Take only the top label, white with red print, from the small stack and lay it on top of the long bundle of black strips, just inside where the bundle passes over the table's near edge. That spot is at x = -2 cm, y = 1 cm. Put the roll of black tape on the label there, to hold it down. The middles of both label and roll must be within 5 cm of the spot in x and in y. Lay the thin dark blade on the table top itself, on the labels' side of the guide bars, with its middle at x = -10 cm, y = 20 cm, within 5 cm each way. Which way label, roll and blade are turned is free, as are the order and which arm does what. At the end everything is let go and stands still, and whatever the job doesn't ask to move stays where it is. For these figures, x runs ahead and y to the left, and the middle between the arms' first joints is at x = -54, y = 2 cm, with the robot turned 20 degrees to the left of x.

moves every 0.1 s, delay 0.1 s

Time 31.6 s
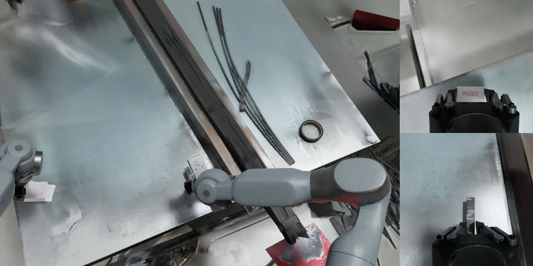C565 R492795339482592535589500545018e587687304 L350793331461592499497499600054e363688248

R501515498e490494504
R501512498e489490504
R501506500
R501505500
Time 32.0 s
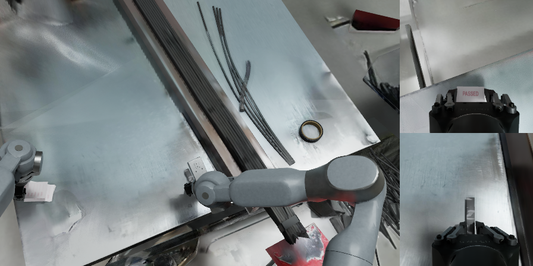C565 R492799339482592535589500545018e584686305 L350793331461592499497499600054e363688248

R500503499500499500514
R501503499500499500512e496496501
R501502498500500499509e496496501
hold
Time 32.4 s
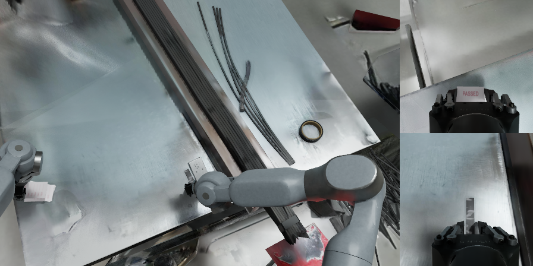C565 R492800339482592535589500545028e583685305 L350793331461592499497499600054e363688248

R499501498
R500501498
hold
R500495499
R500489499
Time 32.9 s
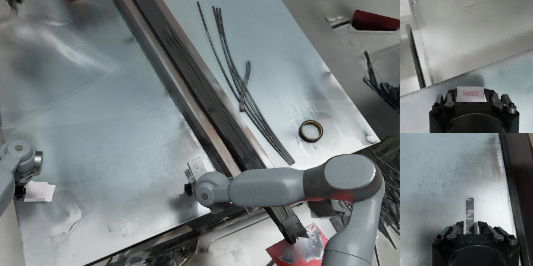C565 R492800339483592535589499545029e583684305 L350793331461592499497499600054e363688248

R500485499
R501485499
R501485499
R501485499e502486498
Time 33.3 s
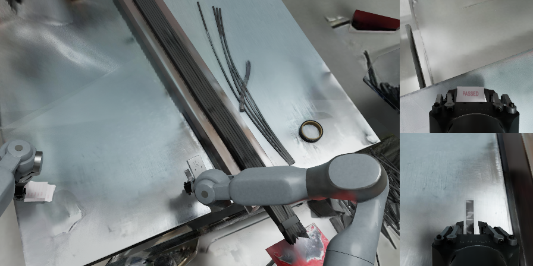C565 R492795339483592535589499545029e584681304 L350793331461592499497499600054e363688248

R501485499e503487498
R501485499
R501491499
R501496499
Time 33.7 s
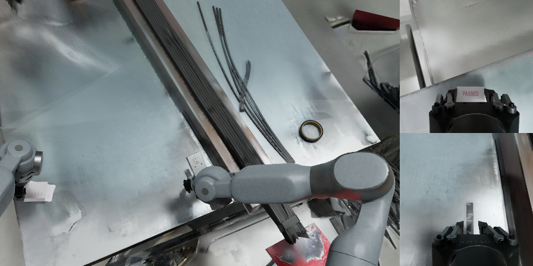C565 R492789339483592535589499545029e584677304 L350793331461592499497499600054e363688248

R502500498
R501500498
hold
hold
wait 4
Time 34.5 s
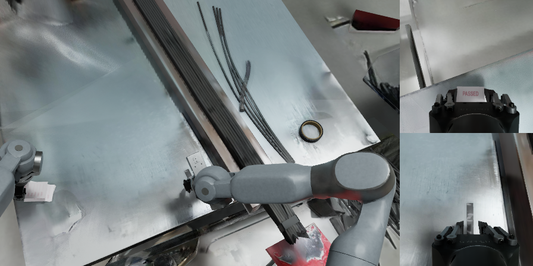C565 R492788338483592535589499545029e586676303 L350793331461592499497499600054e363688248

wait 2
R510495507e507493497
R534480522501501498500e520474487
R562460537502504497500e535454474
R576444541501506498500e544445461
R576439533501506501500e545448453
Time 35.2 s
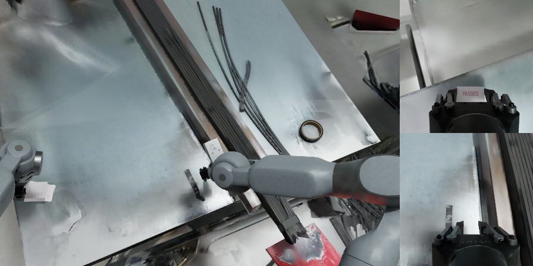C565 R509778347486593535590497544029e594665296 L350793331461592499497499600054e363688248

R562445522501506503500e539460455
R540464510500505502500e524477469
R516486502e509491487
R503498499
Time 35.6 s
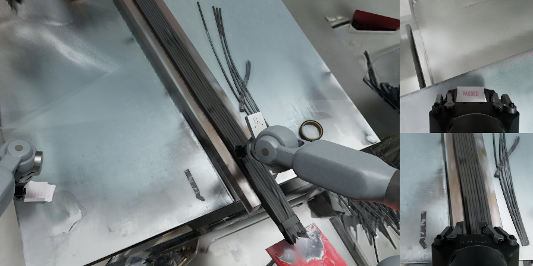C565 R530759354486592537593500537029e607651281 L350793331461592499497499600054e363688248

R500502498
hold
hold
R503503505e500501501
R510508516500502502500e501504501
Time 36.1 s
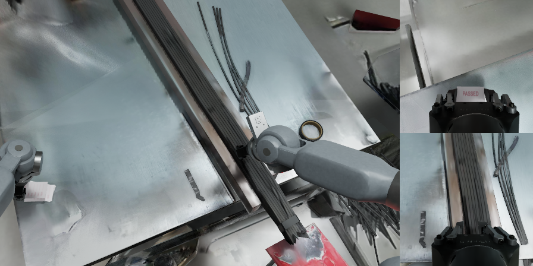C565 R530759354486592536593500537029e608651281 L350793331461592499497499600054e363688248

R524514532501504504500e503508502
R540521545502505504500e505512503
R557527552502507503500e505515504
R572532551502507502500e505517504
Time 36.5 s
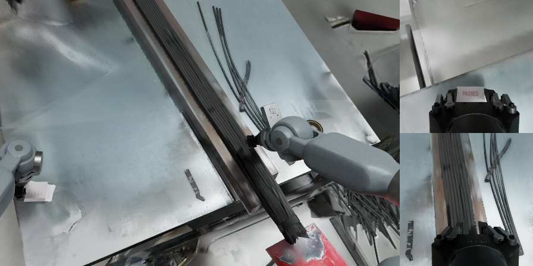C565 R540765367482591538594505534029e609654282 L350793331461592499497499600054e363688248

R585535545502505500500e506518503
R593535536500504498500e506518503
R595533525499503496500e506517503
R591528515499502495500e505516502
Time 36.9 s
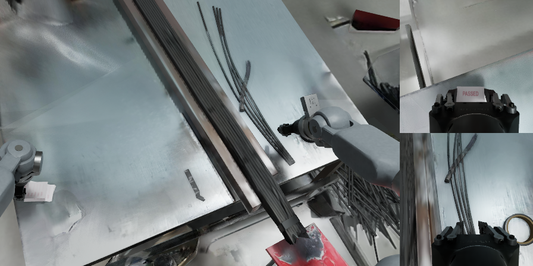C565 R572779382483590540595505530029e611660283 L350793331461592499497499600055e363688248

R580523505498502495500e505513501
R563516501498501496500e504510501
R539509500e502506501
R518504501e501503500
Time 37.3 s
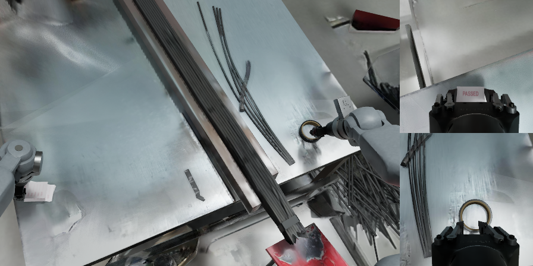C565 R600787383488592537596501530029e613665283 L350793331461592499497499600055e363688248

R505501501
hold
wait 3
L504499506501502500500e501500502
L519496523502508499500e504499512
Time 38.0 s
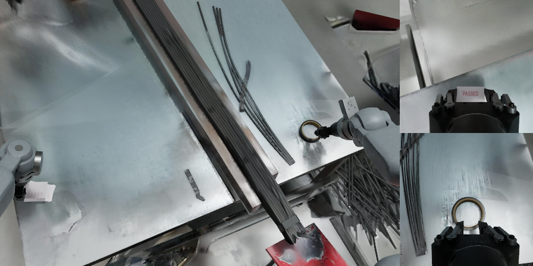C565 R603788383488592537596500529029e613666283 L350793331461592500497499600055e363688250

L541492546502518499500e510498526
L564487566503526499500e517497540
L587483578504532499500e525496549
L609478582504537499500e533494555
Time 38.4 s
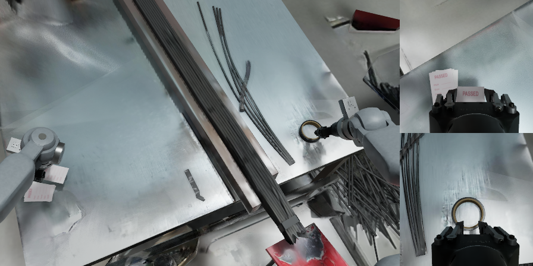C565 R603788383488592537596500529029e613666283 L371790351464592514527496596055e369687261

L631475577504542499500e541492558
L648472565504544499500e549490556
L661472546503546499500e556489554
L668472526502547500500e563488549
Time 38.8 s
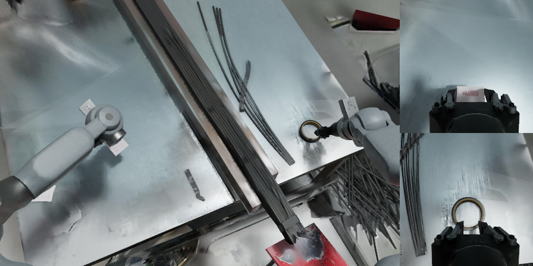C565 R603788383488592537596500529029e613666283 L429780379482592536578491561055e388684284

L665474504502546501500e567487543
L659477484501545502500e568487535
L644481466500542503500e567488527
L625485456500537503500e563489519
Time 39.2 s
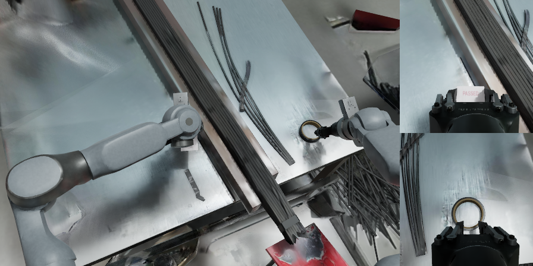C565 R603788383488592537596500529029e613666283 L497770375507591540600493498055e415679300

L602489452500532504500e556491512
L579492454500526504500e547493507
L556494464500519503500e534495504
L531497479500511501500e519497501
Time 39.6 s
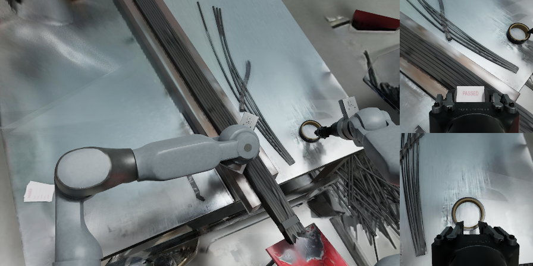C565 R603788383488592537596500529029e613666283 L536766355519592534589498455055e437675305

L511498493500504500500e507498500
hold
hold
hold
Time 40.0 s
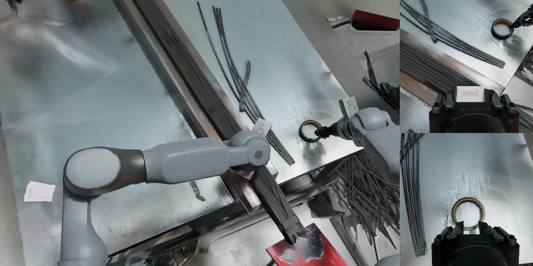C565 R603788383488592537596500529029e613666284 L542766352521592533586499449055e441674305

hold
R499501502500500499540
R498503504500500499540
R496504505500500500540
R496503505500500500540e487497510
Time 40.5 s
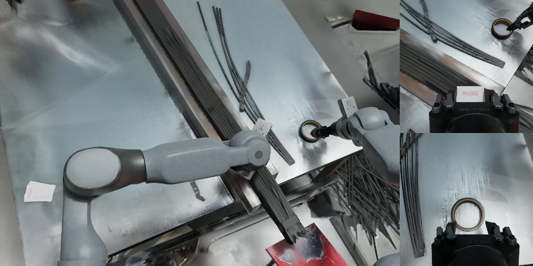C565 R603788384489592537596500529065e612666284 L542766351521592533586499449055e441674305

R497502504500500500530e486495510 L505503499
R499501503500499499517 L510506497
R500501504500500499505 L512508496e511512502
R499502503 L507506498e506511502
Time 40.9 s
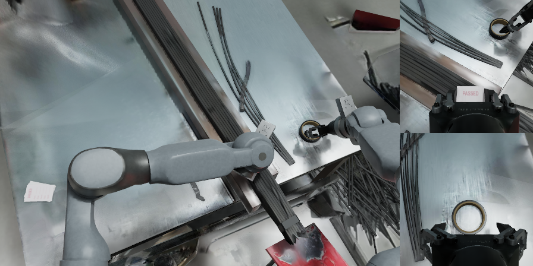C565 R602789385489592538596500529101e609665287 L544767351520592533586499449055e443675305

R498502502 L508506498
R498502503e489498508 L509508498
R497502503e487497509 L507509497
R498506505 L503508499
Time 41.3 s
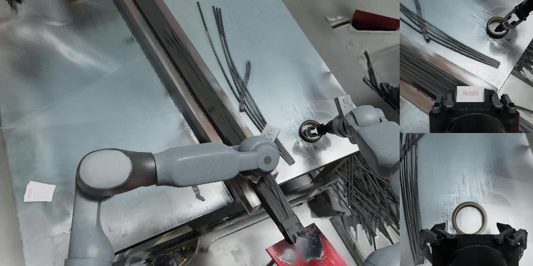C565 R601790386489592538596500529101e607666289 L547770350521592533586499449055e446679306

R497509507 L502508500
R495513507 L503508499
R495509506 L502507499
R497510504 L501505500
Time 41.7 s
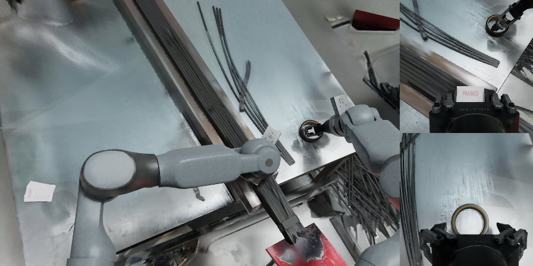C565 R600794389489592537596499529101e603669292 L548772349520592533586499449055e447680306

R498512503e489507508 L500505500
R497515502e488508509 L501505500
R499512501 L501505500
R500507500 L501504500
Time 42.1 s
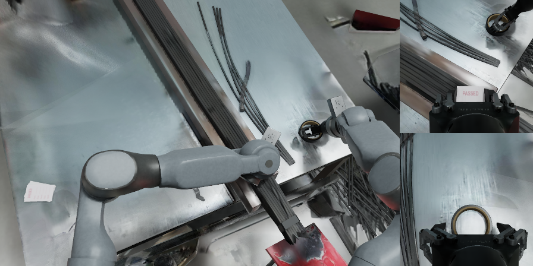C565 R599799390489592538596499529101e601671295 L548774349520592533586499449055e447681306

R500504500 L500503500
R499502501500500500495 L500503499500499500516
R499501501500500500495 L500502499500499500516
R498500501500500500491 L499502499499500500512
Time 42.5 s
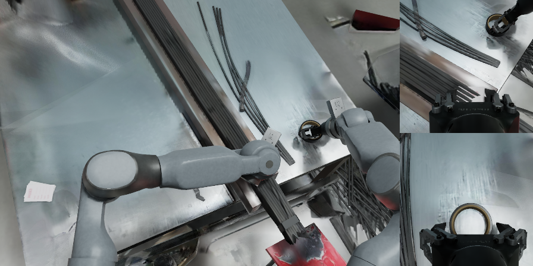C565 R600800390489592537596499529099e600673295 L549775350520592533586499449062e448681306

R498500500500500500491
R498500500500500500491
R498500500500500500491
R498500500500500500491
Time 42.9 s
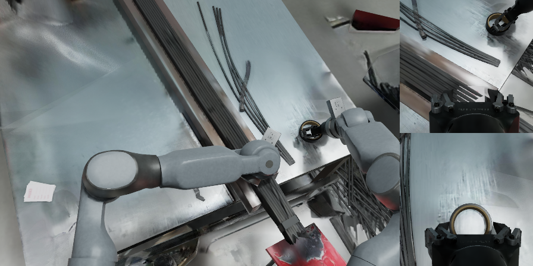C565 R600800390489592538596499529088e600673295 L549775349520592533586499449070e448682306

R498500500500500500491
R498500500500499500495
R499500500500499500495
R500494500499500500495 L499497500
